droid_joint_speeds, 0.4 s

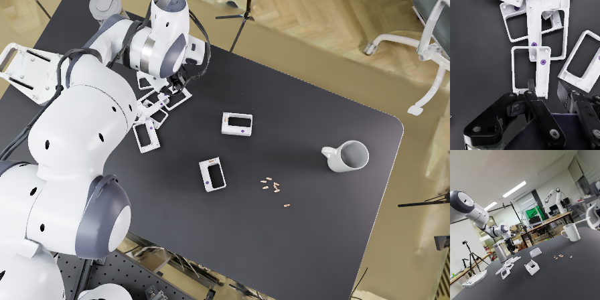R joints 10 49 3 -79 6 120 32, 673 175 72, -16 9 -98, 40 92 2, 38. Camera 400 -163 964, 18 9 -98, 47 -88 0

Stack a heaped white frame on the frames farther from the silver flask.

[-0.01, 0.00, 0.01, -0.01, -0.01, 0.00, 0.00, 0.57]
